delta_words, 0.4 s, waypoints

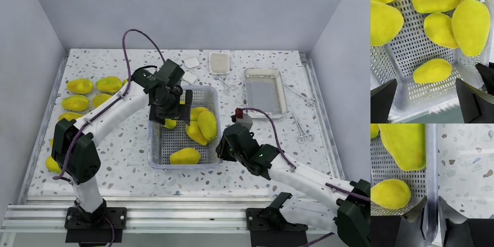R 129 865 380, -26 71 65, 94 33 1, 14. L -28 791 451, 30 92 25, 95 -26 -16, 85. Camera 962, 0 87 49, 100 0 0

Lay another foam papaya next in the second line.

R right 0 close 14 L right 58 up 10 away 7 tipaway 2 ccw 17 tipright 5 open 1
